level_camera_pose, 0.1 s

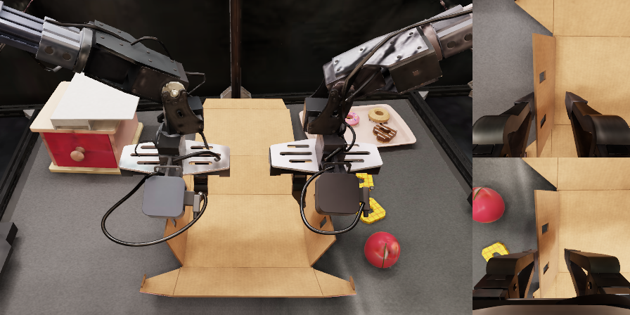R 124 463 392, 2 100 0, -100 2 1, 32. L -84 464 392, -2 100 -1, 100 2 1, 32. Camera 530, 0 69 73, 100 0 0
R531616348502600500400502501032 L479616348498600499600502501032

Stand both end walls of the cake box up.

R529615347500600500400500500032 L481615347500600500600500500032
